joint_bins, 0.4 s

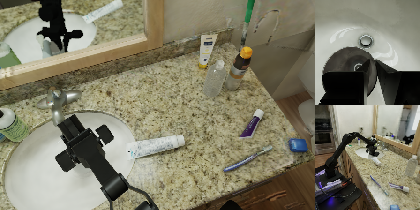R joints -2 135 101 -27 0 1, 561 -25 -59, 49 -3 -87, -6 -100 0, 8. Camera 146 0 758, 39 -35 -85, -67 -74 -1

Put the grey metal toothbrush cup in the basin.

128 127 127 130 128 128 95
